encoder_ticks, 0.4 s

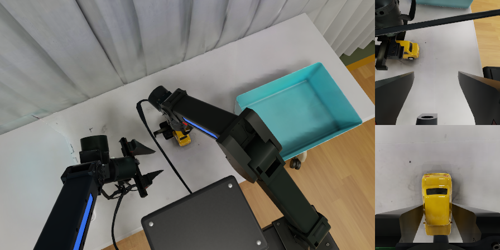R joints 23 144 104 -51 -2 22, 418 -65 24, -1 0 -100, -2 100 0, 44. L joints -14 112 66 -35 48 -110, 325 42 146, -5 -74 -67, -99 -2 10, 59. Camera 186 7 844, 28 -12 -95, -40 -92 0
2312,3688,3230,1469,2026,2302,44,1893,3326,2795,1651,2591,795,59

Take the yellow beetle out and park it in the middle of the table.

2314,3699,3235,1469,2029,2305,70,1893,3326,2795,1651,2591,795,60
